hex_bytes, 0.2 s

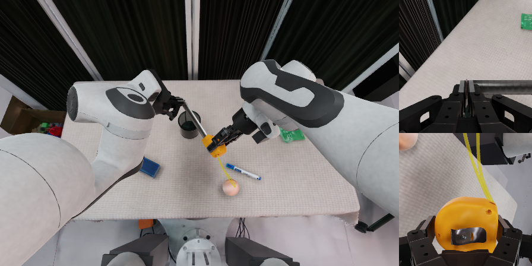R 73 657 205, -59 70 -39, -60 -71 -37, 65. L -53 612 342, 58 70 41, 54 5 -84, 3. Camera 847, 2 93 36, 100 -3 0

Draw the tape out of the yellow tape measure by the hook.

9287FE802800800800B678086C77F9800800800FF4
